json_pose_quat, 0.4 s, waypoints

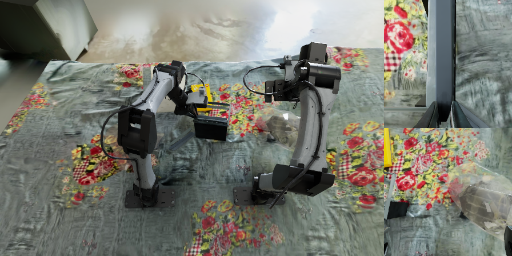R 269 -265 318, 48 0 -88, -2 -100 -1, 98. L 303 29 160, -15 -52 -84, -98 18 6, 14. Camera -192 35 918, 49 1 -87, -2 -100 -2
{"right": {"position": [0.269, -0.265, 0.318], "rotation": [0.004, -0.969, 0.013, -0.248], "gripper": 0.098}, "left": {"position": [0.303, 0.029, 0.160], "rotation": [0.234, 0.619, -0.733, 0.157], "gripper": 0.014}}

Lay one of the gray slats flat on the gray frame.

{"left": {"position": [0.302, 0.027, 0.158], "rotation": [0.236, 0.618, -0.733, 0.159], "gripper": 0.009}}
